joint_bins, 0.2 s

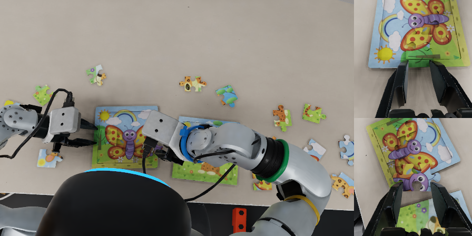R joints -59 -44 45 -33 83 74 -11, 207 9 49, 14 57 -81, 97 -26 -1, 39. L joints -29 86 -60 1 -45 -18 -49, 210 171 16, 11 -74 -67, -99 -15 0, 29. Camera 64 -44 672, 31 4 -95, 14 -99 0

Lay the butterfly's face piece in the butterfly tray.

106 149 148 150 99 122 160 107 128 128 128 128 129 127 129 92
